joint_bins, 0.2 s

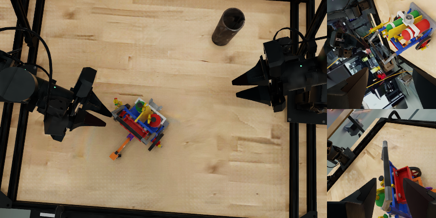R joints -19 61 37 -2 -1 40, 112 -120 219, 28 85 -44, 64 -51 -57, 29. L joints -4 37 33 -20 -17 108, 27 183 245, 21 -90 -39, 34 44 -83, 47. Camera 148 21 756, -12 -1 -99, -7 100 0

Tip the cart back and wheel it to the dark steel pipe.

130 134 129 134 131 121 93 128 128 128 128 128 128 152
